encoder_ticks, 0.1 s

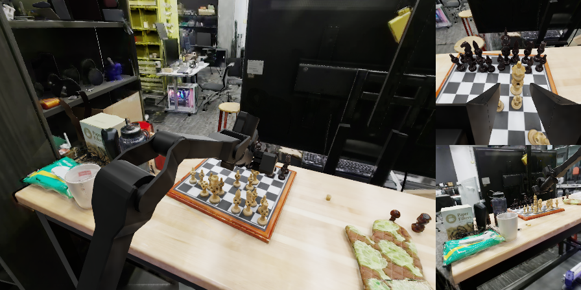R joints -12 121 95 -10 -6 -4, 587 -109 150, 81 -8 -58, -9 -100 0, 41. Camera -14 -216 541, 82 30 -49, 37 -93 4
1910,3425,3126,1939,1985,2005,41

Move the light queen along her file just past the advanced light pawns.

1946,3315,2982,1953,2009,2023,41
